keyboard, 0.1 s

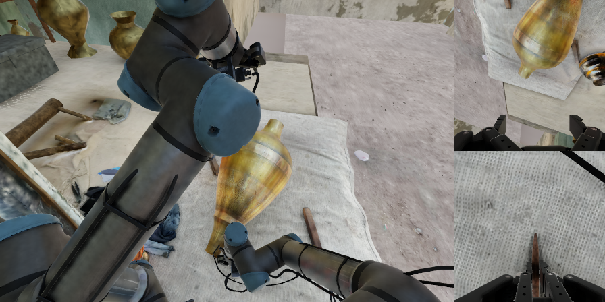R 40 967 283, 0 100 0, -100 0 -7, 14. L 33 241 528, 28 67 68, -95 29 11, 88. Camera 981, 1 71 71, 100 -1 0

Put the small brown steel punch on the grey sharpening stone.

R> r3 w1 x14
